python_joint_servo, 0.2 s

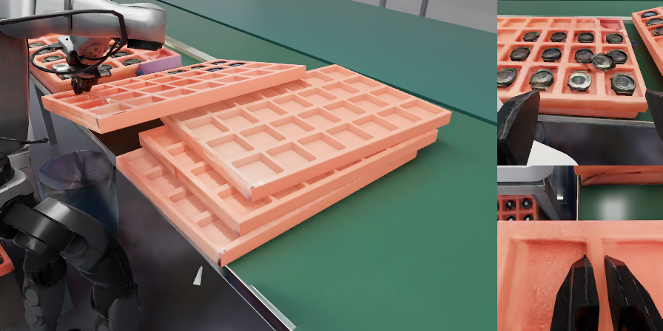R joints -71 -54 73 -37 89 44 -21, 191 7 67, 17 57 -80, 95 -32 -3, 10. L joints 81 48 32 -50 -50 -20 -6, 164 216 164, 93 -24 -27, -25 -97 -1, 80. Camera -396 -799 460, 72 44 -53, 53 -85 1
right.servo_j([-1.241, -0.940, 1.282, -0.644, 1.554, 0.766, -0.371])
right.gripper.move(0.010)
left.servo_j([1.415, 0.846, 0.554, -0.878, -0.873, -0.354, -0.110])
left.gripper.move(0.080)

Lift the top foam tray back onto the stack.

right.servo_j([-1.216, -1.057, 1.239, -0.699, 1.487, 0.706, -0.280])
right.gripper.move(0.000)
